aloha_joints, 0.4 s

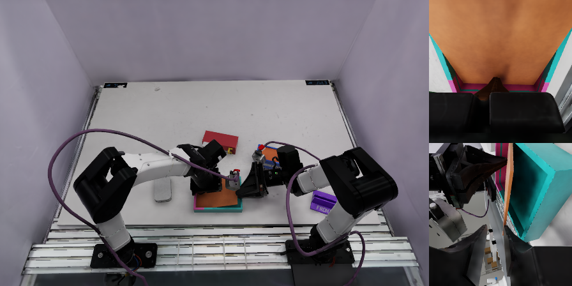R joints 20 94 21 32 -64 51, 178 -66 74, 1 96 -29, 3 -29 -96, 24. L joints -50 100 61 -40 8 40, 202 62 28, 1 -23 -97, -100 0 -1, 0. Camera -172 7 881, 56 1 -83, -2 -100 -2
[-0.865, 1.749, 1.061, -0.694, 0.144, 0.690, 0.00, 0.342, 1.634, 0.365, 0.557, -1.119, 0.882, 0.29]

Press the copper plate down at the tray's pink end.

[-0.864, 1.754, 1.052, -0.676, 0.168, 0.692, 0.00, 0.396, 1.669, 0.342, 0.589, -1.046, 0.906, 0.00]
